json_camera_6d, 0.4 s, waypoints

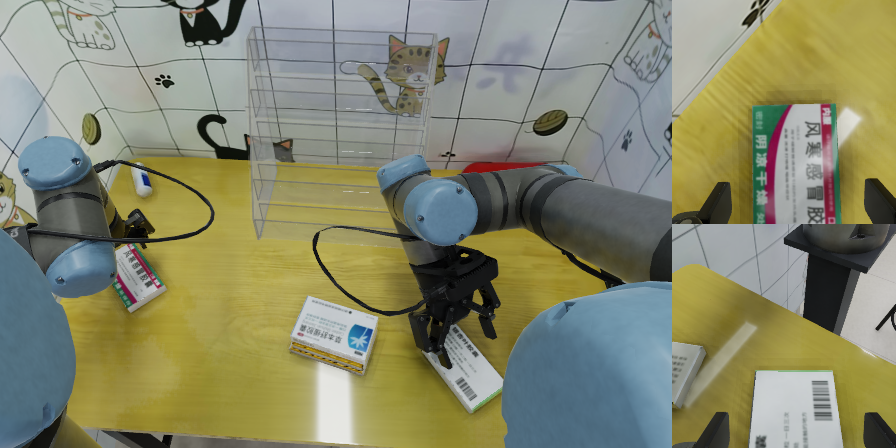R 211 203 710, 38 91 19, -85 42 -32, 87. L -398 64 826, -16 44 89, 76 -52 39, 88. Camera 755, -1 -61 -79
{"right": {"position": [0.211, 0.203, 0.710], "rotation": [0.367, 0.039, -0.930, -0.850, 0.420, -0.318], "gripper": 0.087}, "left": {"position": [-0.398, 0.064, 0.826], "rotation": [-0.634, -0.733, 0.246, 0.756, -0.523, 0.393], "gripper": 0.088}}

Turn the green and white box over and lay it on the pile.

{"right": {"position": [0.211, 0.233, 0.752], "rotation": [0.361, 0.039, -0.932, -0.853, 0.417, -0.313], "gripper": 0.088}, "left": {"position": [-0.398, 0.064, 0.826], "rotation": [-0.633, -0.734, 0.245, 0.757, -0.522, 0.393], "gripper": 0.087}}
